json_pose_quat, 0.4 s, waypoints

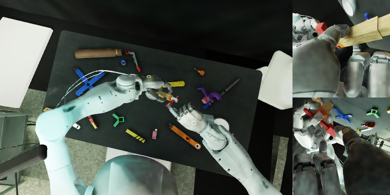R 401 -105 265, 47 56 -68, -46 -51 -73, 30, tips -49 -77 198, -47 -115 199, -27 -79 96, -7 -82 91, 12 -87 82. L 442 -76 213, -46 -62 -64, 89 -37 -28, 17, tips -46 83 192, -49 111 194, -26 78 96, -7 82 92, 11 86 82. Camera 381 10 1287, 4 1 -100, 16 -99 0
{"right": {"position": [0.401, -0.105, 0.265], "rotation": [0.376, -0.858, 0.326, -0.131], "gripper": 0.030, "thumb": [-0.049, -0.077, 0.198], "index": [-0.047, -0.115, 0.199], "middle": [-0.027, -0.079, 0.096], "ring": [-0.007, -0.082, 0.091], "little": [0.012, -0.087, 0.082]}, "left": {"position": [0.442, -0.076, 0.213], "rotation": [0.120, 0.718, 0.550, -0.409], "gripper": 0.017, "thumb": [-0.046, 0.083, 0.192], "index": [-0.049, 0.111, 0.194], "middle": [-0.026, 0.078, 0.096], "ring": [-0.007, 0.082, 0.092], "little": [0.011, 0.086, 0.082]}}

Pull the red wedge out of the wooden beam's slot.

{"right": {"position": [0.402, -0.097, 0.257], "rotation": [0.367, -0.853, 0.337, -0.156]}, "left": {"rotation": [0.119, 0.719, 0.550, -0.408], "gripper": 0.000, "thumb": [-0.046, 0.082, 0.192]}}
